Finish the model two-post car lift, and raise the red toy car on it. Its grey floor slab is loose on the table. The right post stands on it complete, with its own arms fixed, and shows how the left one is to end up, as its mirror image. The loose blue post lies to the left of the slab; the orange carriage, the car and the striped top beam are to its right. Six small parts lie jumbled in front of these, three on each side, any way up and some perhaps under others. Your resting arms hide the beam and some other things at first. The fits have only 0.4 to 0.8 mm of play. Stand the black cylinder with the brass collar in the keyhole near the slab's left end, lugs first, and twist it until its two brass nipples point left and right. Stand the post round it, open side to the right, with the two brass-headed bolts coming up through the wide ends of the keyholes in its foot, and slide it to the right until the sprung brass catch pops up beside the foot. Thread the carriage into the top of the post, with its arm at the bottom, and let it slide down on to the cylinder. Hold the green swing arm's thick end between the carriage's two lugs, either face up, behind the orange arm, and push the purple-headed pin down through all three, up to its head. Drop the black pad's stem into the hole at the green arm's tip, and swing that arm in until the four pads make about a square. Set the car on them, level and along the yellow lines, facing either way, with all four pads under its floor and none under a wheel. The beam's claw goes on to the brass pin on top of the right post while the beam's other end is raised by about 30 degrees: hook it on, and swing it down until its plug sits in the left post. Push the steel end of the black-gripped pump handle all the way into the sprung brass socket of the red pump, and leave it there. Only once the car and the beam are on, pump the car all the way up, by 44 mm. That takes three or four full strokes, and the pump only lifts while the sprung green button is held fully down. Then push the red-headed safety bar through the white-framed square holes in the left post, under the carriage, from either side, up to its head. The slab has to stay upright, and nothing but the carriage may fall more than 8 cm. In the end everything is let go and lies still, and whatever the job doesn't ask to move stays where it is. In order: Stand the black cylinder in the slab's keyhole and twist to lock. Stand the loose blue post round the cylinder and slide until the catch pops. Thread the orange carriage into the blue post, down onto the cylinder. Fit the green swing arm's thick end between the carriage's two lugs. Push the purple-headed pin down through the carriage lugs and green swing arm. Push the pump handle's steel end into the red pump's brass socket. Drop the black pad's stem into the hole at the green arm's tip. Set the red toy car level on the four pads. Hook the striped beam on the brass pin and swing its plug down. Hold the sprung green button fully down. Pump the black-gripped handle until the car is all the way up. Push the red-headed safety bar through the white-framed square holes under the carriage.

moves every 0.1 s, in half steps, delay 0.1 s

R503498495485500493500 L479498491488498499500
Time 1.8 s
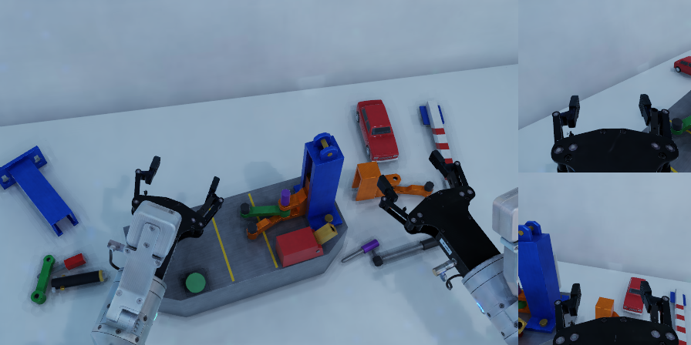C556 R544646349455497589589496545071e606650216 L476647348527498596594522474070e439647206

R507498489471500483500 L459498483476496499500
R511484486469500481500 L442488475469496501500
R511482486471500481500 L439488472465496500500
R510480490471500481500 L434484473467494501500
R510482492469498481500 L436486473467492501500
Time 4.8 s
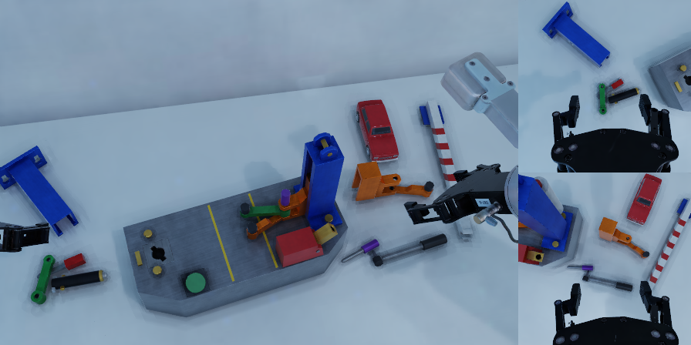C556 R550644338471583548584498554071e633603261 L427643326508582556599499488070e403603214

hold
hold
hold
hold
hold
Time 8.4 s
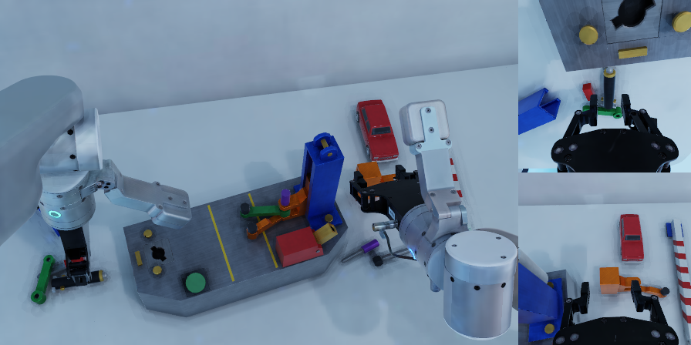C556 R538658354486556581598499517050e619621263 L441671326486599496520499402027e431574259

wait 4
L500522500
L498544500
L499550496
L499544496
L498532500
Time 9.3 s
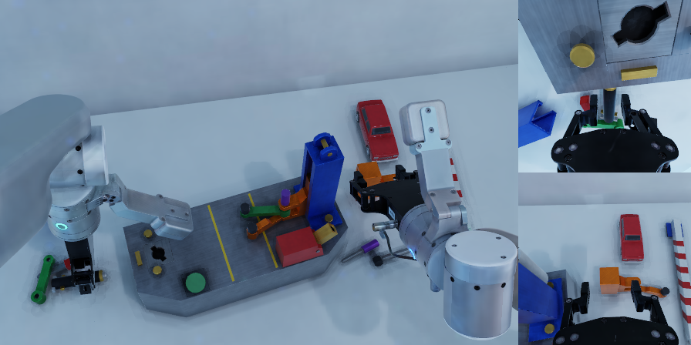C556 R538658354486556581598499517050e619621263 L441679326485599496520499402027e432577259

L500522500
L502512500502500500473
L502506500502500500473
L501482496500500500484
L501462494500500500486
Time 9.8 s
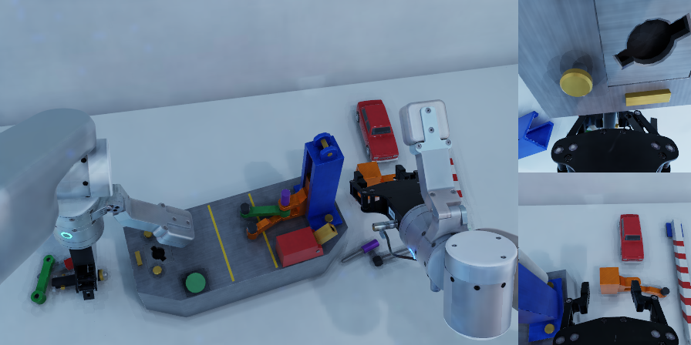C556 R538658354486556581598499517050e619621263 L441682326485599497519499402015e432579260

L498446498502500500486
L497444497502500500486
L496464499
L498486502
L498498500
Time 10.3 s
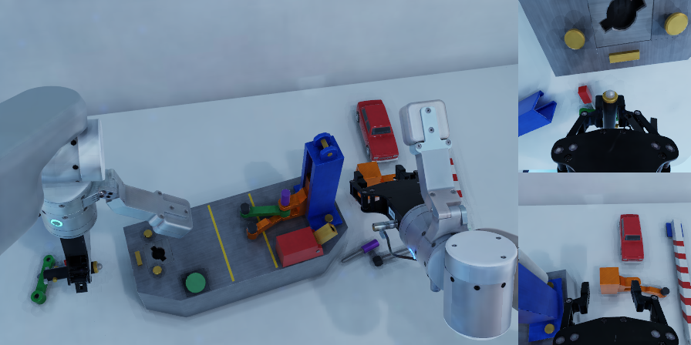C556 R538658354486556581598499517050e619621263 L441672325485599497519500402015e430573257

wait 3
L500488500514492493490
L503476503525486487490
L508468500529482482490
L512468501531484480490
L515470499529484480490
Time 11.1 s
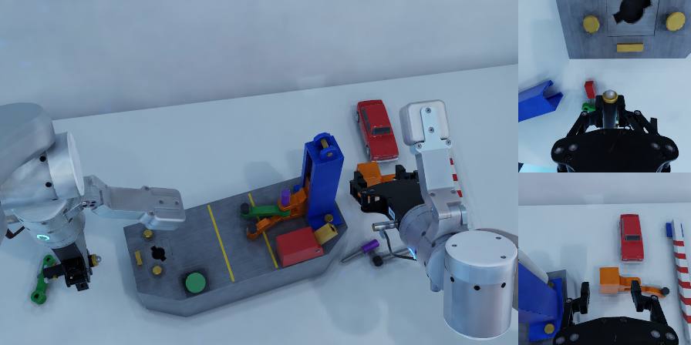C556 R538658354486556581598499517050e619621263 L443667326494599516530517406015e419572248

L515472499527484479490
L518474500528484478490
L519478498528484476490
L519478498526484475490
L519480498524486475490
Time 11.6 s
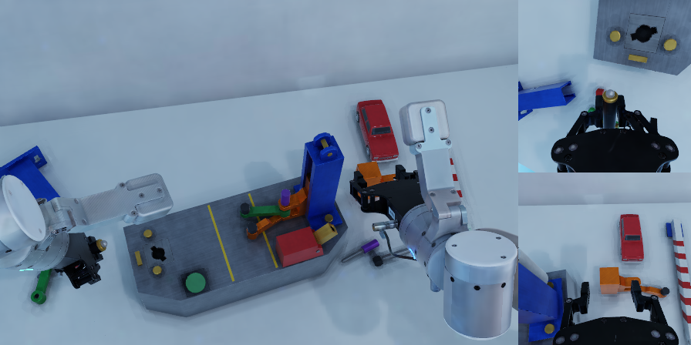C556 R538658354486556581598499517050e619621263 L447661327507592539545532417015e408576234

L521480499523488472490
L523480499523488470490
L523480499523486470490
L523482499521488470490
L523484499521490470490
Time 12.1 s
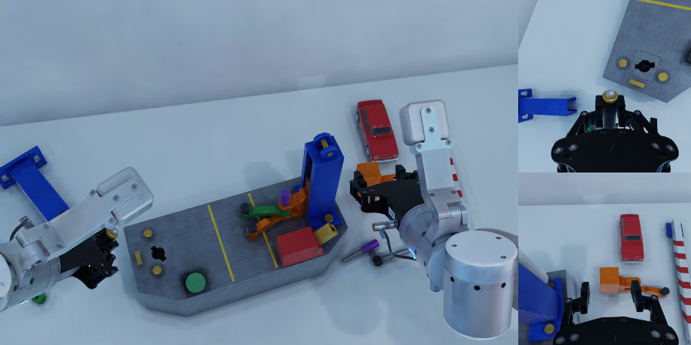C556 R538658354486556581598499517050e619621263 L453655328523577559562535430015e402583221

L521484499521490470490
L523486497519492469490
L523488499518492467490
L524490501518494467490
L524492501516496467490
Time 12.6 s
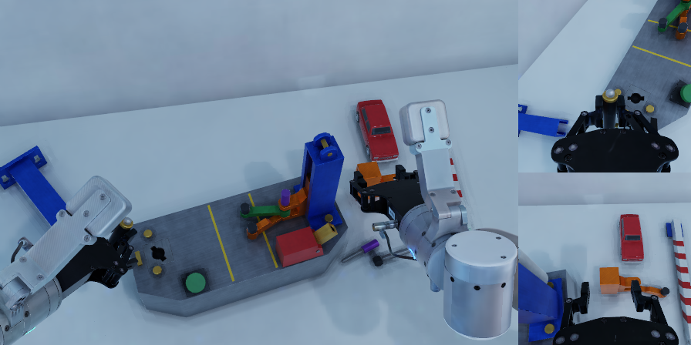C556 R538658354486556581598499517050e619621263 L459649329537556574576528441015e400587213

L525494499516496467490
L518496502515496469490
L510504500507498479490
L510510500506498481490e504524501
L516506502511500478490e505528505
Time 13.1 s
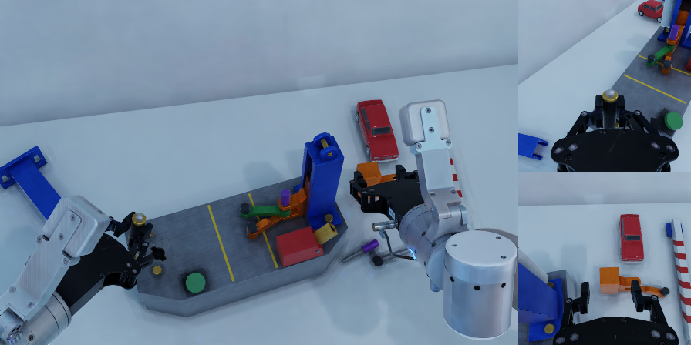C556 R538658354486556581598499517050e619621263 L465646330547534581583514446015e400591212

L515514499509500479490
L510516500507502479490
L508516500507502479490
L504522501507502479490
L506518499504502484490
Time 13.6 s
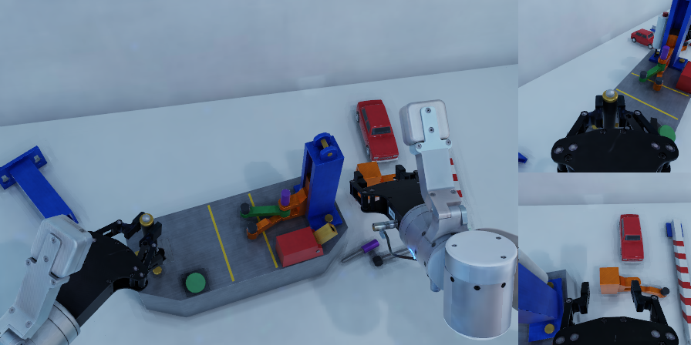C556 R538658354486556581598499517050e619621263 L467649330554517583584503445015e401596214

L502512500501500494490
hold
hold
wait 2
L500510500498496498490
L498518500498492498490
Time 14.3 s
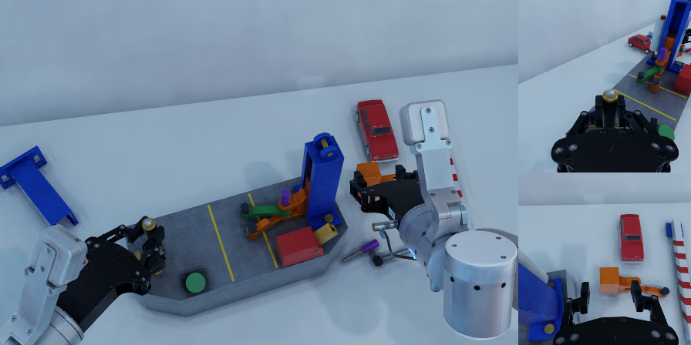C556 R538658354486556581598499517050e619621263 L467651330553515583584501446016e402598215

L498518498498494500490
L503510497
L502504498
L504504499
L502504498
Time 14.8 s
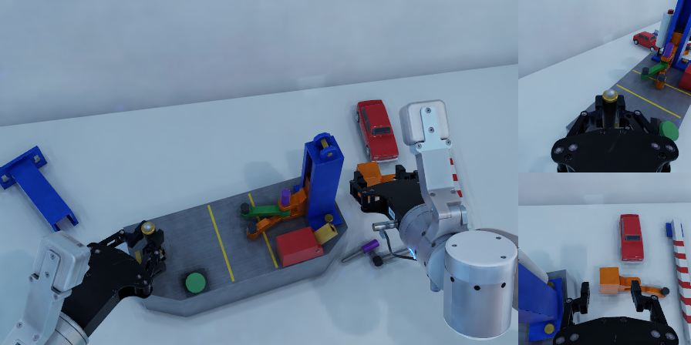C556 R538658354486556581598499517050e619621263 L467653330551516585586500448016e403599215

L500504498
L500504500
hold
L500502500
L500502500
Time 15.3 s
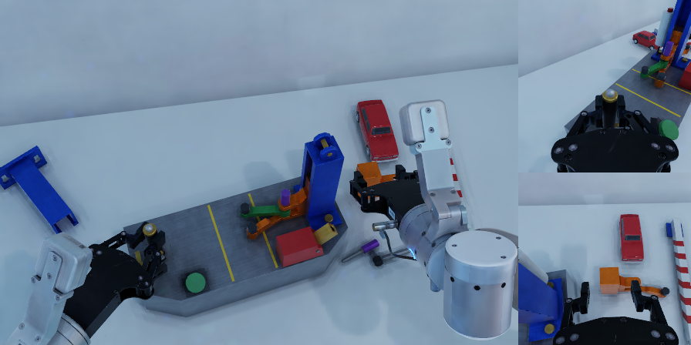C556 R538658354486556581598499517050e619621263 L467654330551516585586500449016e403599216

L500504500
L500504498500504500490
L500502498500508500490
L500502502498498500490
L498504502498486500490
L500506498498494500490
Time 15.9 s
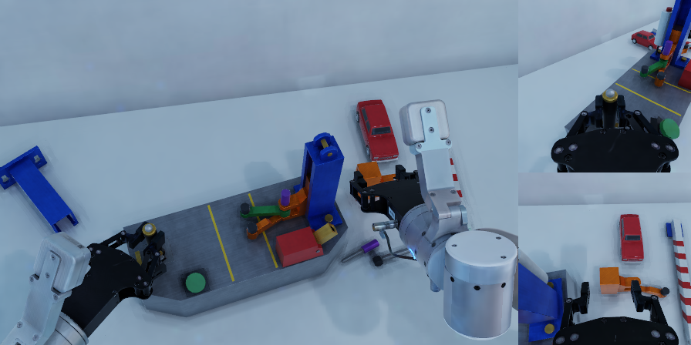C556 R538658354486556581598499517050e619621263 L466654331549515586587500451016e403599216

L505506495498506500490
L498508500
L500508500
L500510500
L500512500
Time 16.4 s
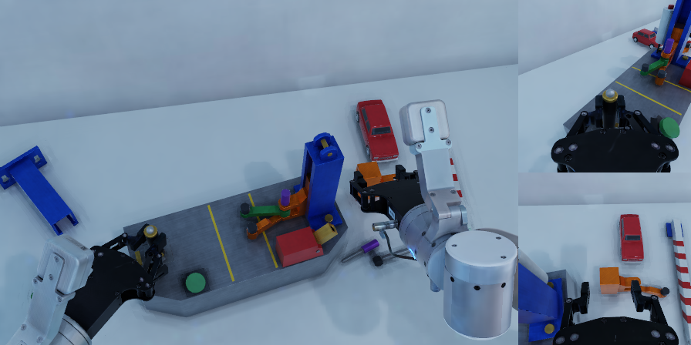C556 R538658354486556581598499517050e619621263 L467655330551516584586500448016e403600216

L500508500
L500504500
hold
hold
L498502500500484500490
L498502502500468500490
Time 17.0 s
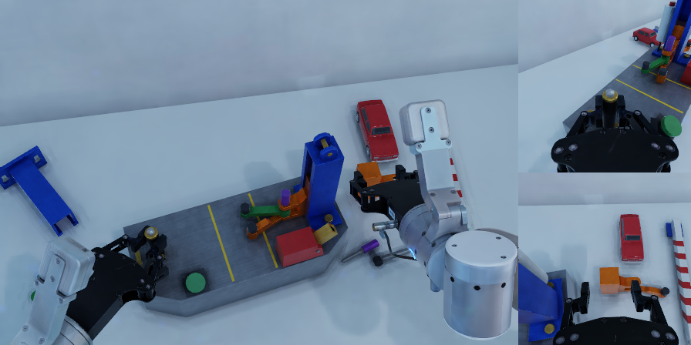C556 R538658354486556581598499517050e619621263 L467656330548516587588500452016e403601217

L498502500500460498490
L498502500498460498490
L498502500498462500490
L500502500498462500490
L500502498498462500490
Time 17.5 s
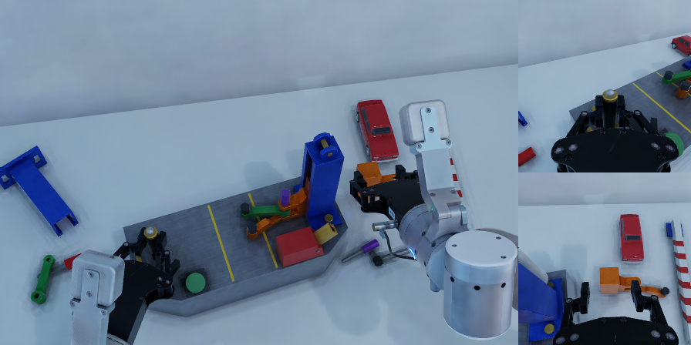C556 R538658354486556581598499517050e619621263 L466656331518515597598500482016e406605220

L500502498500462500490
L500502500500460500490
L500502500498460498490
L500502500498462498490e547558527
L500502500500462500490e554566522
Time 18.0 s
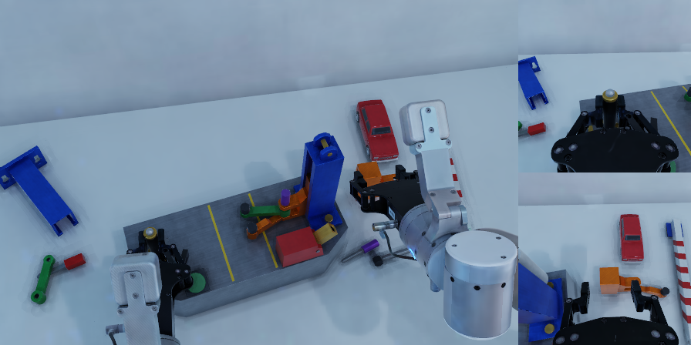C556 R538658354486556581598499517050e619621263 L465656330483516597599500517016e415616227

L500502500500460498490
L500502500500460498490
L498504498501460496490e639652419
L497504495501458494490e662626428
L499504496499472494490
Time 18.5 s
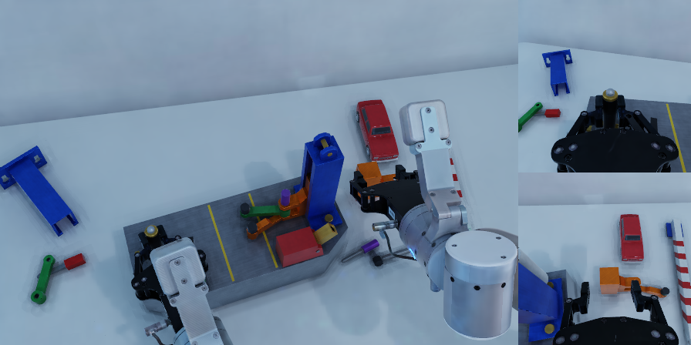C556 R538658354486556581598499517050e619621263 L465656331452515586587502548016e435641222

L501504496499490494490
hold
hold
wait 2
L502500498500500500514
L502500498500500500513
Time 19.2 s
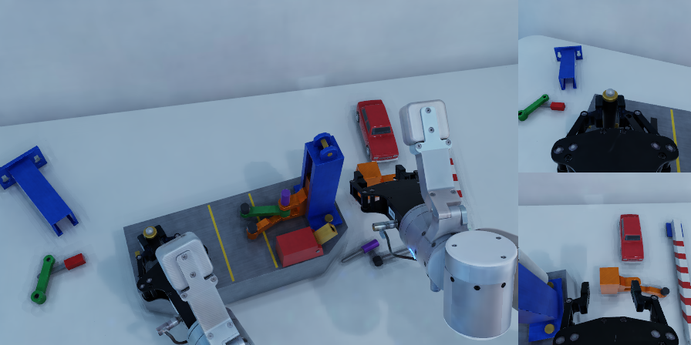C556 R538658354486556581598499517050e619621263 L465656330445516582583499555016e447648218

L500500500500500500511
hold
hold
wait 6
L509490486
L521480470
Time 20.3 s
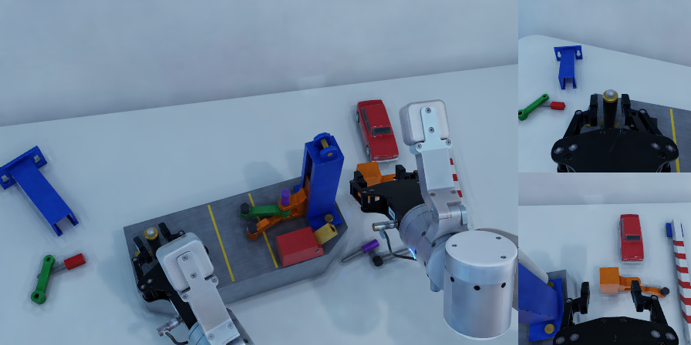C556 R538658354486556581598499517050e619621263 L465656330445516582583499556027e447648217

L525464461e537522455
L520456457e540522450
L486462482499500496505
L453474510498500498505
L436478520e498502483
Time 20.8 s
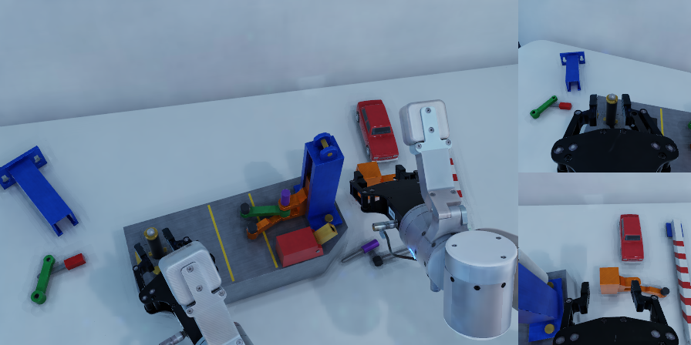C556 R538658354486556581598499517050e619621263 L465647325446517582583499555030e452651210

L437488527493498494507e519508488
L438508529483496484506
L452504524487496487500
L451500528487496487507e529504519
L447512533479498483506e539504529
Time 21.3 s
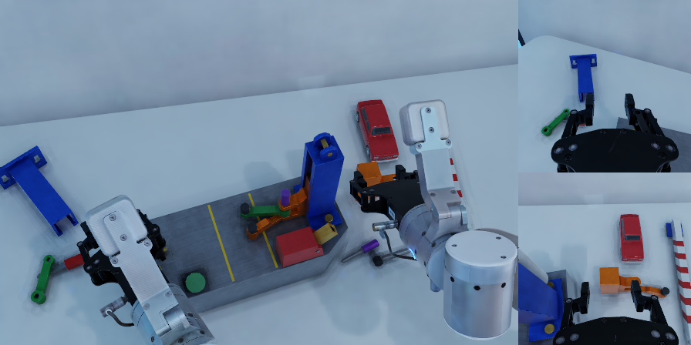C556 R538658354486556581598499517050e619621263 L451646332447529579583499556038e454651212

L457512525485496484500
L457512527485494484507
L451522534477496483506
L457510527485494486505
L459514528485494486507
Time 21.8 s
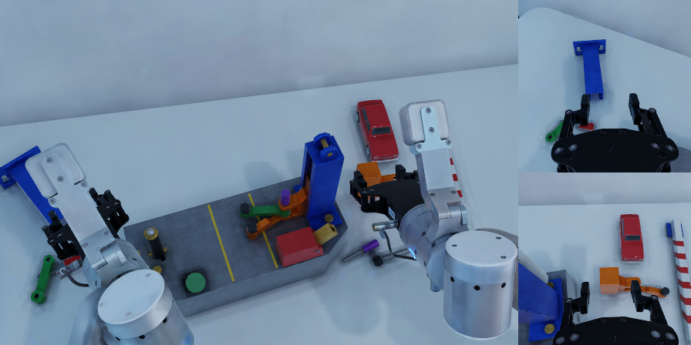C556 R538658354486556581598499517050e619621263 L440651338449548572581497559046e459650220

L458530534477494483506
L461518528484494488500
L470518524486496489505
L475528521484496488505
L473526521484494488500
